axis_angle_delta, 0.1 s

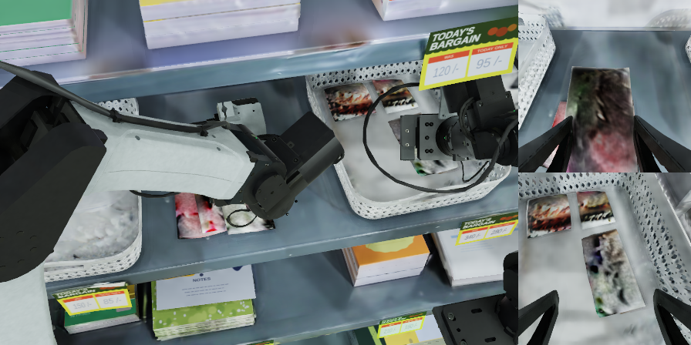R 289 -292 75, 66 -11 -74, -16 -99 0, 93. L 276 31 97, 78 12 -62, 11 -99 -5, 60. Camera -205 86 695, 60 -12 -79, -19 -98 0

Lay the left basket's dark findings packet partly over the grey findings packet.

right position: 0.0 -0.7 0.2; rotation: -0.07 -0.11 0.99 4.3; gripper: 9.4
left position: -0.7 -2.4 -2.7; rotation: 0.74 0.66 -0.13 4.4; gripper: 5.5
